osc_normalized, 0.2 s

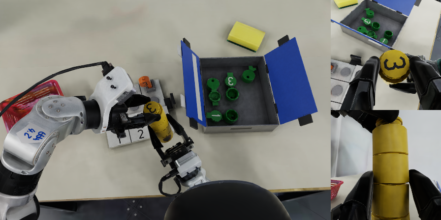R 279 57 159, 74 48 47, 48 -87 13, 41. L 287 76 227, 29 -81 -50, -90 -41 13, 31. Camera 76 54 682, 41 -2 -91, -4 -100 0

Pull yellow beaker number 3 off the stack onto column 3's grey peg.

[0.002, -0.002, 0.001, 0.004, -0.004, 0.002, 1.00, 0.009, 0.014, 0.091, -0.002, -0.006, 0.000, 1.00]
